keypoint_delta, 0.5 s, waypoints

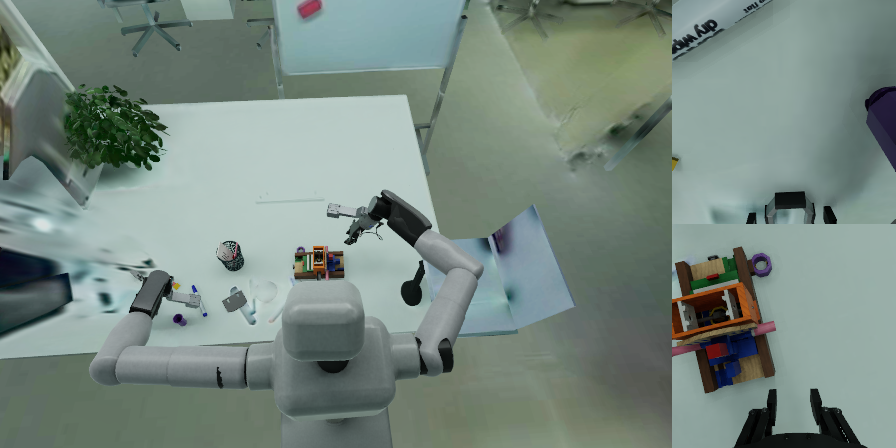R 46 1232 684, -37 92 9, 22 0 97, 33. L -691 1328 428, -51 86 -4, 7 0 -100, 69. Camera 1345, 0 86 52, 100 0 0

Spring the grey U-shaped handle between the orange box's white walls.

R500500500499500496501500505 L500500500497501570506501432
